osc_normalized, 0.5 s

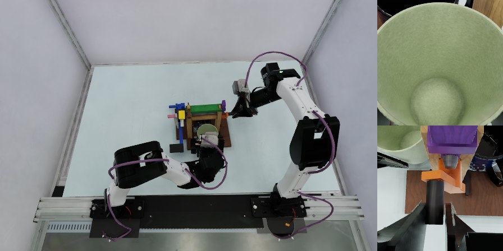R 317 -148 179, -6 86 -51, 100 7 0, 13. L 259 -46 82, 99 -7 -11, -7 -100 1, 73. Camera -185 7 961, 50 2 -87, 0 -100 -3

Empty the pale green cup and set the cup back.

[0.000, 0.000, 0.000, 0.000, 0.000, 0.000, 1.00, 0.039, 0.020, -0.048, 0.001, -0.005, 0.001, -0.15]
